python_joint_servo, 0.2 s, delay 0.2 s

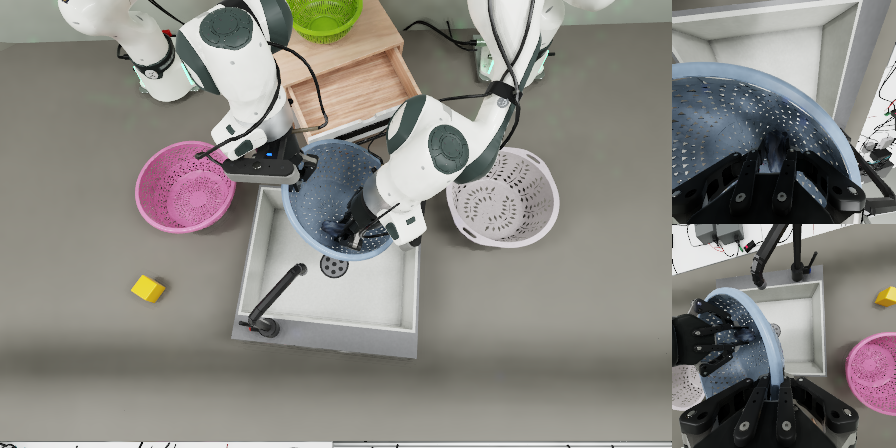R joints 58 12 -18 -105 3 128 49, 495 -85 299, 16 12 -98, -13 -98 -14, 12. L joints -45 31 9 -90 -35 135 -92, 572 9 226, 4 -45 -89, 97 -20 14, 34. Camera 843 23 1026, -34 -3 -94, 1 100 -4
right.servo_j([1.017, 0.204, -0.317, -1.836, 0.046, 2.230, 0.853])
right.gripper.move(0.012)
left.servo_j([-0.780, 0.547, 0.155, -1.570, -0.606, 2.351, -1.614])
left.gripper.move(0.034)

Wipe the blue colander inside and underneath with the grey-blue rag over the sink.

right.servo_j([1.018, 0.205, -0.318, -1.830, 0.046, 2.232, 0.854])
right.gripper.move(0.000)
left.servo_j([-0.801, 0.392, 0.136, -1.860, -0.641, 2.488, -1.558])
left.gripper.move(0.000)
